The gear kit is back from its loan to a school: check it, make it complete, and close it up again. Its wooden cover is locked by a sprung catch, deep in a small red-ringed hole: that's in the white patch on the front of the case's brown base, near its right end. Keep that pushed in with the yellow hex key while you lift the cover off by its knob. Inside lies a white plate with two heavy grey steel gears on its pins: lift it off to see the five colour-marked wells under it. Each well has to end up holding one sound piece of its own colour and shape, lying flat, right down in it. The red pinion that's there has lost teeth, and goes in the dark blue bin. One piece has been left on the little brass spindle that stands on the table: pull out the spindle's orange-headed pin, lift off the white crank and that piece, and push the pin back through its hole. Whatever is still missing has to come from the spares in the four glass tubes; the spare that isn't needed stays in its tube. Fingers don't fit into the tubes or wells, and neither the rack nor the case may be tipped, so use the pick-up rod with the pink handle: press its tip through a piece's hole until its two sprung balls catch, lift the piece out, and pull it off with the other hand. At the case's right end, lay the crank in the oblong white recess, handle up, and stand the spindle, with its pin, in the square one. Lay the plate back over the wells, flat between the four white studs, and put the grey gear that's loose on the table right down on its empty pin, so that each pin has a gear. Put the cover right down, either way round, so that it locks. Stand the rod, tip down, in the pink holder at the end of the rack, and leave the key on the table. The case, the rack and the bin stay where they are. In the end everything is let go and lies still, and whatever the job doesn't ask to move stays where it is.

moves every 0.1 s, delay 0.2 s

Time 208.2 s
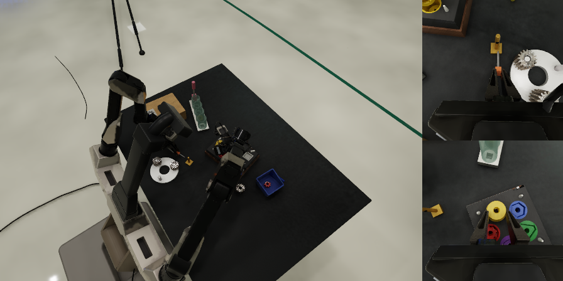C557 R511747405469571563590500544037 L459752395561565455441499419011

R501500502
hold
hold
hold
hold
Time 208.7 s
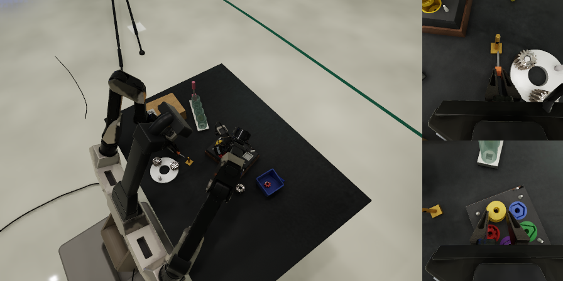C557 R511747406469571563590500545037 L459752395561565455441499419011

R501503499
R501506498
R501508497
R500507498
R500506499
R499504499
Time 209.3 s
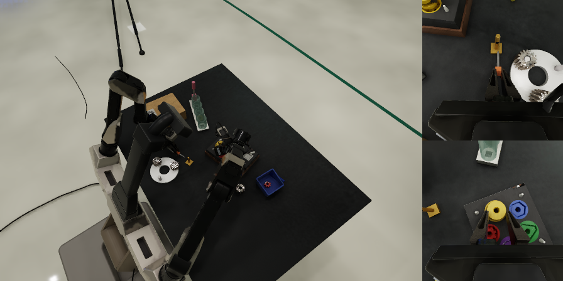C557 R512748405469571563590500544037 L459752395561565455441499419011

R500504499
R500503499
R500503499
R500503499
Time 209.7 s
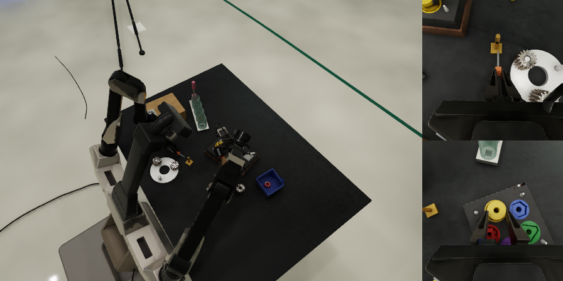C557 R512749405469570564590499545037 L459752395561565455441499419011

R500503499
R500503499
R500503499
R499502499
R500502499
R500502499
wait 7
R500500500
R500498500
R499498500
R498497500
R498497500501500500514
R498497500501500500509
R498498500500499500505
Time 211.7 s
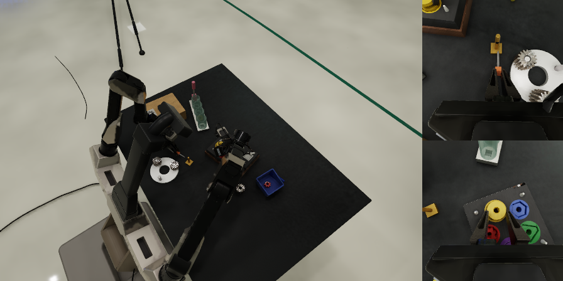C557 R512749405469570564590499544039 L459752395561565455441499419011

R497498499
R497498499
R497498499
R497498499
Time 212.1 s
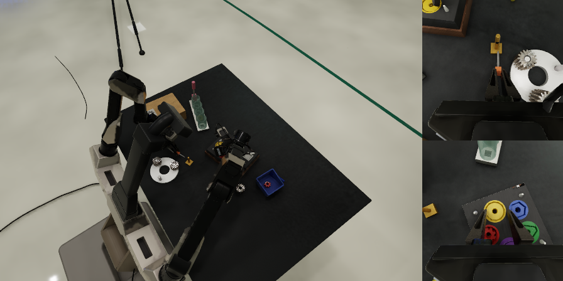C557 R512749406469570564590498545046 L459752395561565455441499419011

R498498499
R500489500
R502480501500501501500
R490478496503497502491
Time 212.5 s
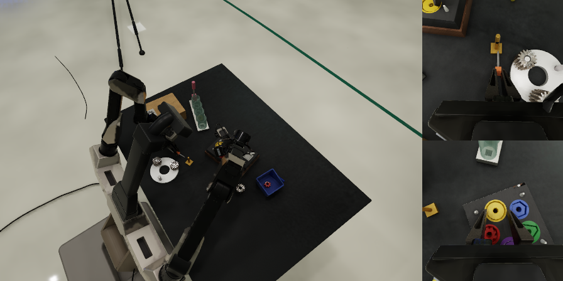C557 R512749405469571563589500545046 L459752395561565455441499419011

R477480491507492502491
R468482486508489503495
R480484492507493502500
R481484492507494502500
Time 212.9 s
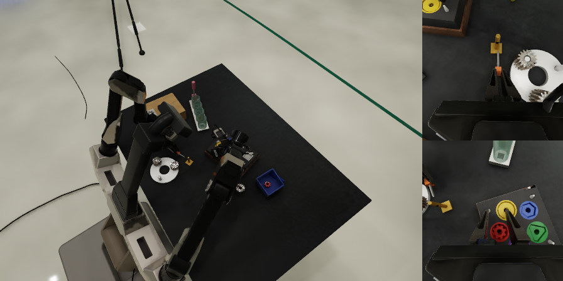C557 R505746401461570560585503552038 L459752395561565455441499419011

R476484489508492503500
R469483485507490504500
R481485492506494502500
R481487493507493502500
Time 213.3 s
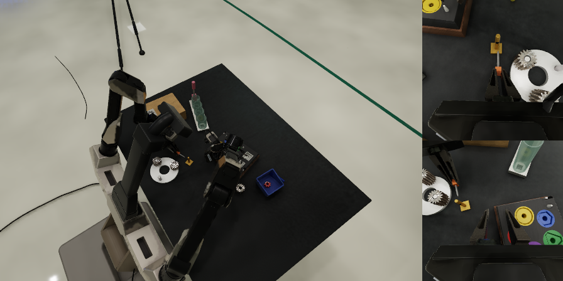C557 R494743395451564559578503562038 L459752395561565455441499419011

R475490490508491503500
R470492488507490504500
R482492494505494502500
R487496498505496502500
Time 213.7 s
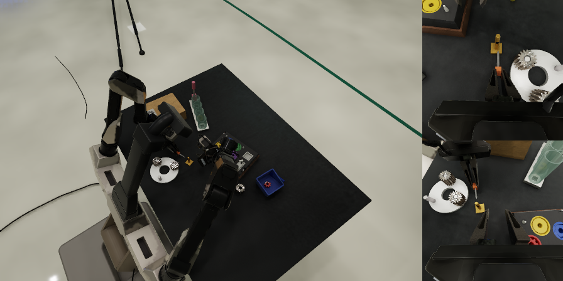C557 R484741390441558556570502571038 L459752395561565455441499419011

R487499499506495502500
R486501497504495502500
R489500499504496502500
R490500500504497501500
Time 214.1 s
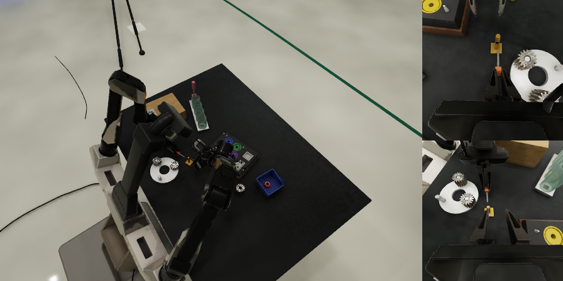C557 R478742387435554554564501577038 L459752395561565455441499419011

R492500501503498501500
R493499502503498501500
R494499502504498501500
R494499502504498501500
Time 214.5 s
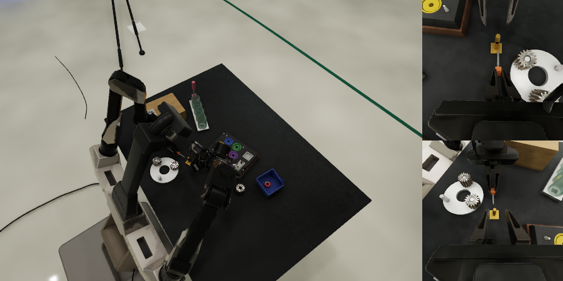C557 R474743386432552552561501579038 L459752395561565455441499419011

R494499501503498501500
R497497503503499501500
R499495504
R501495504
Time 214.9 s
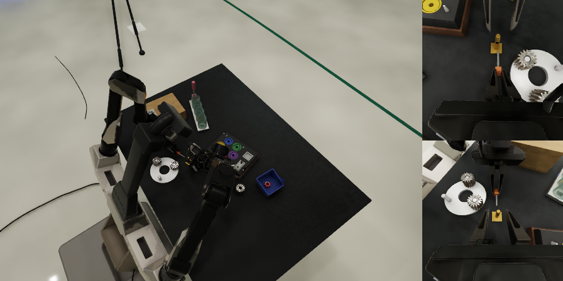C557 R471745385430550550558501581038 L459752395561565455441499419011

R501495504
R501495504
R501495504
R501496503
R501497502
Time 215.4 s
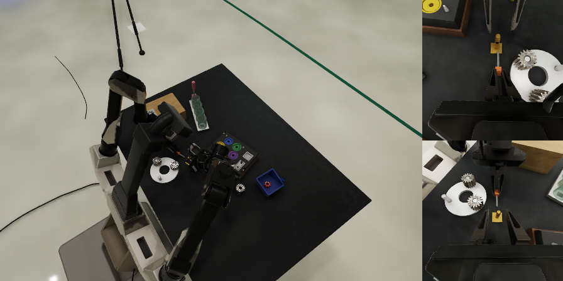C557 R471745385429549551558500581038 L459752395561565455441499419011

R500498501
hold
R501504502500501500500 L501499500
R503508503499502500500 L502499500
R503509502 L503498500
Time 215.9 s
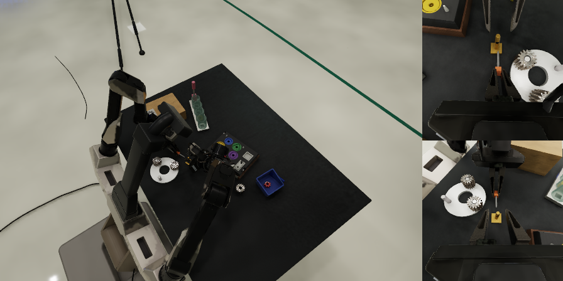C557 R471744386429549551558499581038 L459752395561565455441499419011

R501509500 L502499500
R501509500 L502499499
R501510499
R501510499 L501500499
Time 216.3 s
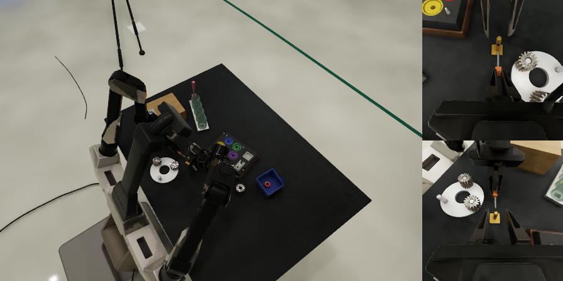C557 R471746387430549552559499581038 L460752395561565455441499419011

R501509499 L501501499
R501506499500500499463
R501503499500500499463
R501502499500501500479
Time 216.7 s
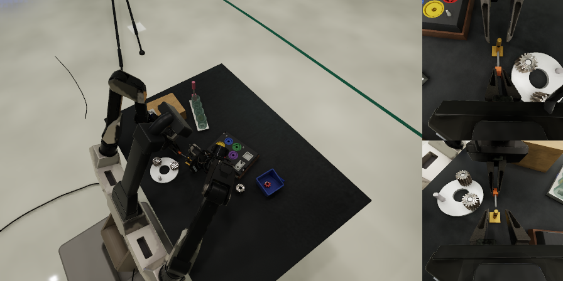C557 R471748387430549552559499581030 L461751395562564455441499419011

R501501499500501500492
R501502499499500500492
R501502499499500500492
hold
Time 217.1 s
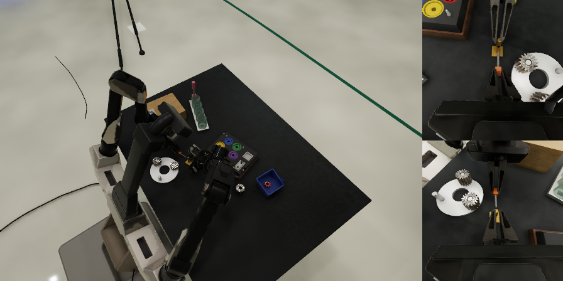C557 R471749387430548553559498581010 L461751394562564455441499419011

hold
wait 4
L502499499
L503499498
L504499496
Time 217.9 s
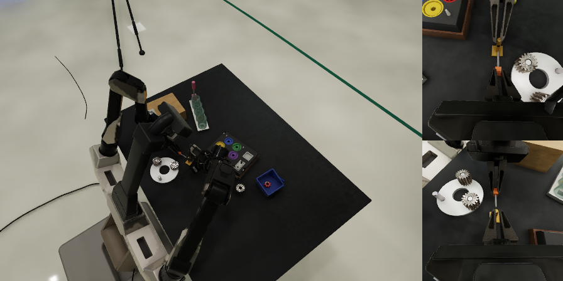C557 R471749387430548552559498581010 L461752394561565455441499419011

L504501495
L505501495
L506500495
L505499497
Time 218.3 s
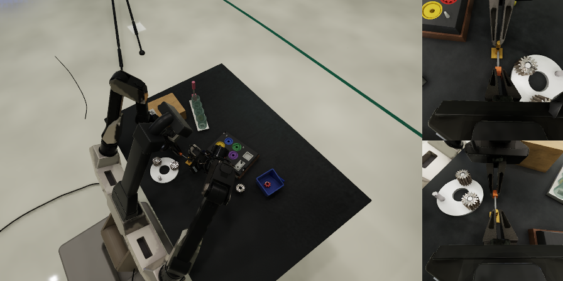C557 R472749387430548553559499580010 L462752393561565455441499419011

L504500497
L505501496
L504500497
hold
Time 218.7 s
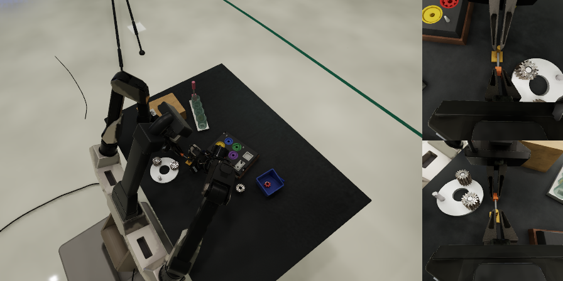C557 R472749387430548553559499580010 L464751392562565455441499419011

hold
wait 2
L504500497
L507500495
L508500494
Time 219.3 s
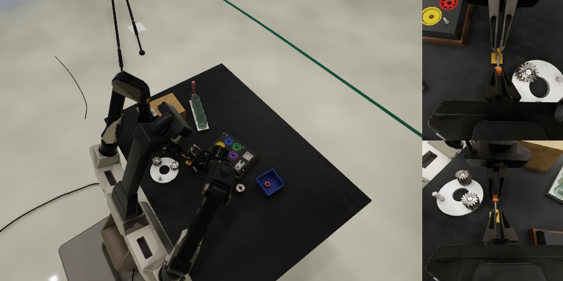C557 R472749387430548553559499580010 L465752391561565455441499419011

L504500496
L504500496
L505501496
L506501495
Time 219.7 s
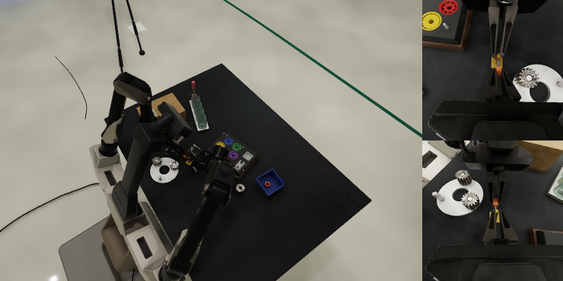C557 R472749387430548553559499580010 L468751389562564455441499419011

L506501495
L504500497
L502500499
hold
